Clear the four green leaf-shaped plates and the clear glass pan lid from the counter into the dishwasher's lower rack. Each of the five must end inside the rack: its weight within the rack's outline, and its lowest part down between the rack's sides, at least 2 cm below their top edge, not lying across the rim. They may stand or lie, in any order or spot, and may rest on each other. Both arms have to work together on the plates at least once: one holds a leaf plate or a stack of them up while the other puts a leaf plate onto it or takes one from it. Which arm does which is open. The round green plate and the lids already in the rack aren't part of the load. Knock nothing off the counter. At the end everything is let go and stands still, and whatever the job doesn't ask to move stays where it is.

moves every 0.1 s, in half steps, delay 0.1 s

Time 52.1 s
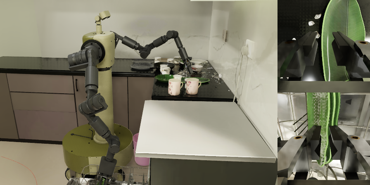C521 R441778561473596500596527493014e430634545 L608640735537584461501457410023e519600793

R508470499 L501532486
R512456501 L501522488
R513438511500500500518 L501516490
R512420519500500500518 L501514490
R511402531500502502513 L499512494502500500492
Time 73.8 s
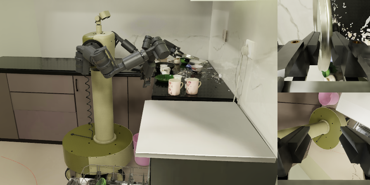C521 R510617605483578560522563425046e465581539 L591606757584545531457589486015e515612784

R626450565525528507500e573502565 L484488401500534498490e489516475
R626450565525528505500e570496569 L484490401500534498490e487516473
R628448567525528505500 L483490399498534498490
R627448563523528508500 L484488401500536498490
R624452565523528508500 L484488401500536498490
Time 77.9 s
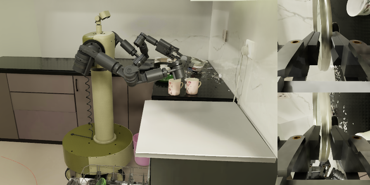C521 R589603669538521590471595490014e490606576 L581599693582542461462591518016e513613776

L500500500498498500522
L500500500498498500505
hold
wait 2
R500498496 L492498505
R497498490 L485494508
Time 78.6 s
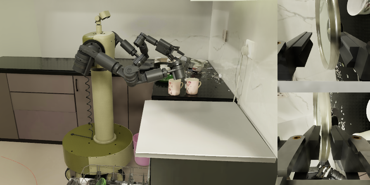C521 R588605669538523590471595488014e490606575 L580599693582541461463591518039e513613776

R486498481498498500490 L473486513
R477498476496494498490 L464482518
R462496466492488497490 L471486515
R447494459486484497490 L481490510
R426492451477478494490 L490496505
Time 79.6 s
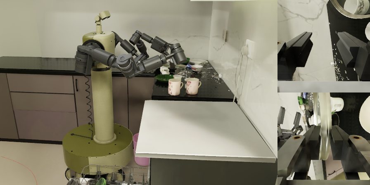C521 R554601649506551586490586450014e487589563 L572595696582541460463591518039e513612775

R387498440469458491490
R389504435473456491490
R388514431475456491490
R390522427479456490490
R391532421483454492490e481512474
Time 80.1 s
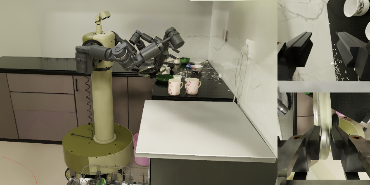C521 R524602631480572566523569432014e485578558 L572595696582541460463591518039e513612775

R393538417485452494490e479520470
R395542417487452493490
R395542417489452493490
R397546416489454493490
R399548416487454491490
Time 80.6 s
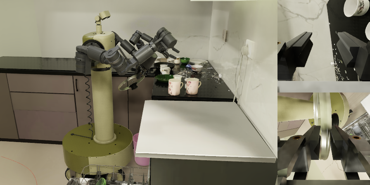C521 R495612609461581543559558444014e477581549 L572595696582541460463591518039e513612775

R407560419489458491490
R412572425491462491490e428510443
R420586428491468493490e415510441
R426596429491470493490
R437610434493474491490
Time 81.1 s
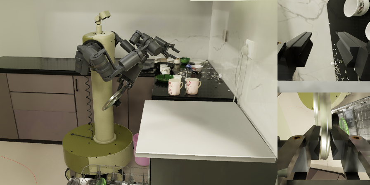C521 R471631589456588519581548467014e459585535 L572595696582541460463591518039e513612775

R443620436495478490490
R445626439495480490490
R448628443495482490490
R448632449495486492490
R451634453497490494490
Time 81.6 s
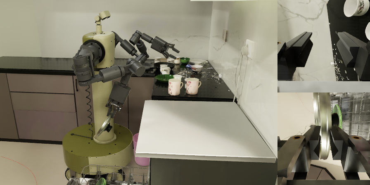C521 R457664573463593507591538484014e435589526 L572595696582541460463591518039e513612775

R456636460498492496490
R456638468498494498490
R461642478
R464644484498498500490
R465632490
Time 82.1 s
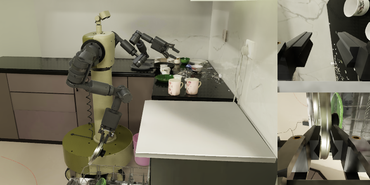C521 R446702564466594503593534490014e424591525 L572595696582541460463591518039e513612775

R469620491
R477596492
R479578494e513530509
R485554496e511520507
R494534499
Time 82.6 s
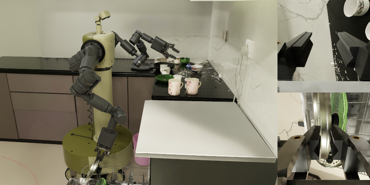C521 R439729563465594503593535490014e427601527 L572595696582541460463591518039e513612775

R496518498
R498504498
hold
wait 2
R494514497
R487528493
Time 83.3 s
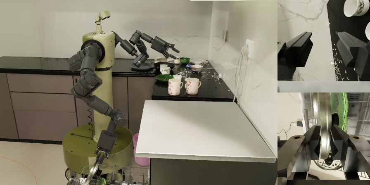C521 R439732562465594503593535490014e428604528 L572595696582541460463591518039e513612775

R478550484500500504490
R472570481
R466580481501502506490
R464582480501500506490
R472574483500500504490
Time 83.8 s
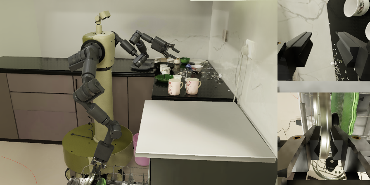C521 R432749557462593503592538491014e429613531 L572595696582541460463591518039e513612775

R479564490
R488550497
R492538501
R496526502
R498516502
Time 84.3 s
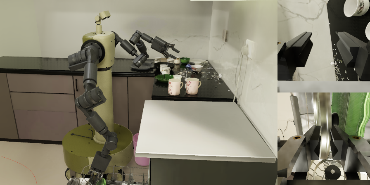C521 R428763555461592503592539491014e429623536 L572595696582541460463591518039e513612775

R500508500
hold
hold
hold
R500500500500500502526
R500500500500500502526
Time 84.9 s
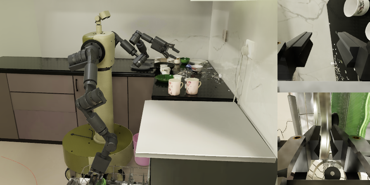C521 R428765555460592503591540491014e429624537 L572595696582541460463591518039e513612775

R500500500500500500523
R500500500500500500506
hold
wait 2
R502492500
R506486499
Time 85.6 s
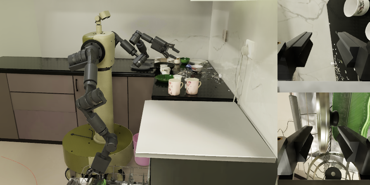C521 R428764555460592504591540491039e430624537 L572595696582541460463591518039e513612775

R512472499
R516462498
R515450492500500498500
R513440491
R508422485499500494500
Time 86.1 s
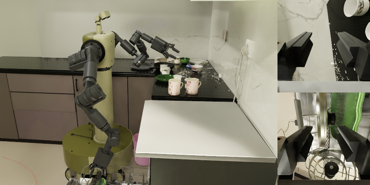C521 R432755555461592504592539491039e429616533 L572595696582541460463591518039e513612775

R506408481499500488500
R501406474497502488500
R499408474497502488500
R500432480497500492500
R498456484498500496500
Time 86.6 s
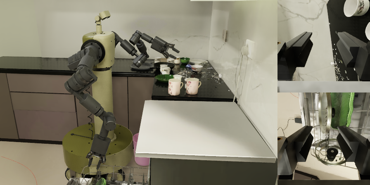C521 R433731551470595503595531490039e421595525 L572595696582541460463591518039e513612775

R500480496
R500494500
hold
hold
hold
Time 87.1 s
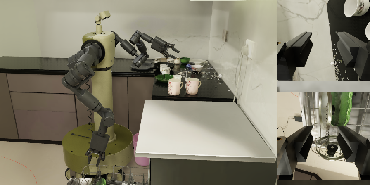C521 R433727550471596502595529490039e419590524 L572595696582541460463591518039e513612775

hold
hold
hold
hold
hold
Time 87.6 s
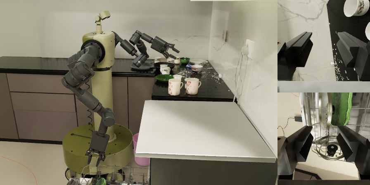C521 R433727550471596502595529490039e419590524 L572595696582541460463591518039e513612775

hold
hold
hold
hold
hold
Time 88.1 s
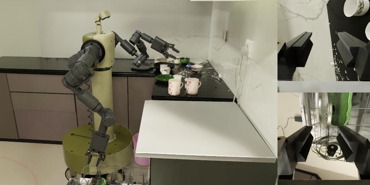C521 R433727550471596502595529490039e419590524 L572595696582541460463591518039e513612775

done
